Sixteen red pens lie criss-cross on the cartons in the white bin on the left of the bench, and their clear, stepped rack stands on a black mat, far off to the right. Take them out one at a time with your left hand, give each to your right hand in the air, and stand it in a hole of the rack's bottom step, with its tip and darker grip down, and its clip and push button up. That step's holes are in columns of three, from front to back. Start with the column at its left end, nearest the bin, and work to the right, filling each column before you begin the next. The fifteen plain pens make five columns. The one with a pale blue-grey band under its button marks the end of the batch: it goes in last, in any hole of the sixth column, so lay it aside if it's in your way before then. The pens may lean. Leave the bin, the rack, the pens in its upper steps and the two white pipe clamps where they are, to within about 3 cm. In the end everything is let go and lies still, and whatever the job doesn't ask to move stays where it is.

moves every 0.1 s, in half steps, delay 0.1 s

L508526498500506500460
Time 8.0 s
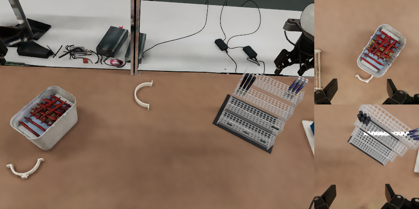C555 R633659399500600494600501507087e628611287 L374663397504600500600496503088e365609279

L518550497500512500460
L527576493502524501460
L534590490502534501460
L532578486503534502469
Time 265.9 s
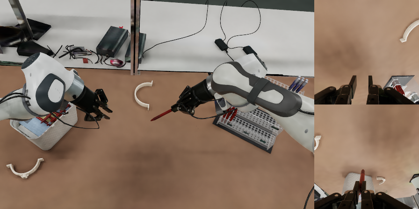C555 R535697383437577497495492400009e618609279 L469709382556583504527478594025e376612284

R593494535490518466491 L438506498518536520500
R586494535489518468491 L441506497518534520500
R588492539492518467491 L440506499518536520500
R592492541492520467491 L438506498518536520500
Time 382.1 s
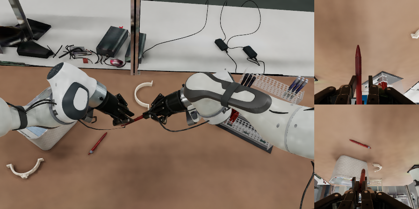C555 R506703379423564496505500400009e613613288 L491710380564577504494499600025e383617290

R577470504497502493491 L464486497
R592474502494504487491 L464492497501506503500
R608476499492506479491 L462496501500506504500
R592484495493506480491 L473498498500506504500
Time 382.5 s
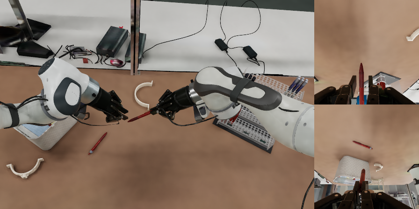C555 R516700382424565497504499400009e615611285 L485708382563577504494499600025e381615289

R596486495491510476491 L471500501502508508500
R601492495488512469491 L467502504504512512500
R611494497486514466491 L461506507505514515500
R593492497487512471491 L466506505506512513500
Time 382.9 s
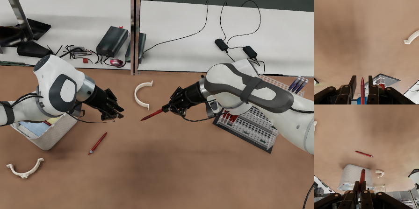C555 R527698383432573497499495400009e617610281 L481708383561579504496498600025e380615288

R596490499489514472491 L465506507505512515500
R601492502489514468491 L466508510507514516500
R614492505488516465491 L462510512508516519500
R594490503490514470491 L470506510505512515500
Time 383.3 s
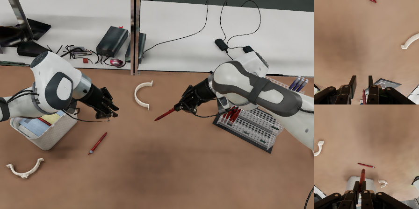C555 R539698385441581497492491401009e619609279 L475710385557582504500495600025e380615288

R594486507491516472491 L470506515505514515500
R599486510491516469491 L469506516504514516500
R609486512490518466491 L464508521506516517500
R592486511491516472491 L473506519505514515500
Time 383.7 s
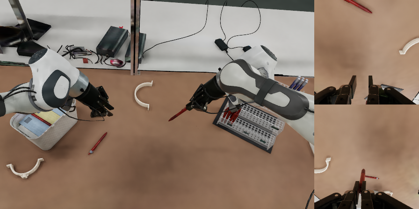C555 R551698386451587497485489402009e620608277 L470711387552585503504493600025e379615288

R595484513491518472491 L473508519505514515500
R599484513494518468491 L472510520504514516500
R612484516493520465491 L468514523505516519500
R593484512494518471491 L475510522504514516500
